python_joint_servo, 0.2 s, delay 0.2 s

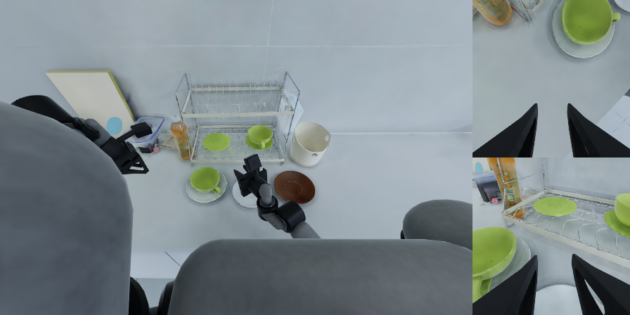R joints 25 24 -34 -135 -7 23 1, 457 48 91, 82 52 -22, 54 -84 3, 38. L joints -65 92 -73 -110 45 31 -44, 400 355 171, 21 -31 -93, -74 -67 7, 34. Torso joints 689. Base. Camera 63 61 563, 70 1 -72, 0 -100 0
right.servo_j([0.441, 0.421, -0.601, -2.351, -0.116, 0.403, 0.016])
right.gripper.move(0.038)
left.servo_j([-1.138, 1.605, -1.268, -1.927, 0.791, 0.533, -0.762])
left.gripper.move(0.034)
torso.move(0.689)
base.move(0.000, 0.000, 0.000)

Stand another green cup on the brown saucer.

right.servo_j([0.424, 0.350, -0.526, -2.342, -0.089, 0.462, 0.063])
right.gripper.move(0.040)
left.gripper.move(0.035)
